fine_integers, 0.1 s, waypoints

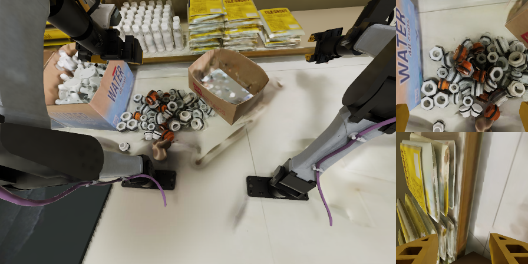R 520 -376 102, 80 17 -57, -55 -15 -82, 40. L 282 277 221, 46 1 -89, 0 -100 -1, 93. Camera -70 14 482, 45 8 -89, 7 -100 -5
52005,-37552,10176,-18005,14142,-7643,4020,28235,27685,22147,-30374,-16,-7439,9300

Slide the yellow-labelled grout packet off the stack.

55625,-37171,11136,-16947,14164,-8097,4015,28234,27684,22148,-30374,-16,-7439,9300
